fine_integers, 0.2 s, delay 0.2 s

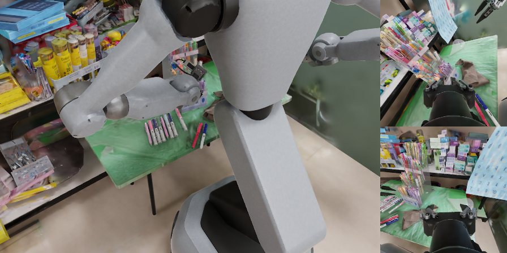R 313 -328 208, 81 22 -55, 28 -96 4, 90. L 350 -25 159, 61 -52 -60, -79 -44 -42, 23. Camera -542 531 968, 61 -37 -70, -52 -86 0
31334,-32842,20757,-26469,-4083,-14323,8980,34994,-2533,15899,22255,-16196,13776,2276

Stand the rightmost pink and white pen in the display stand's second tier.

31334,-32842,20757,-26469,-4083,-14323,8980,33283,-236,12120,25182,-12562,12078,2250
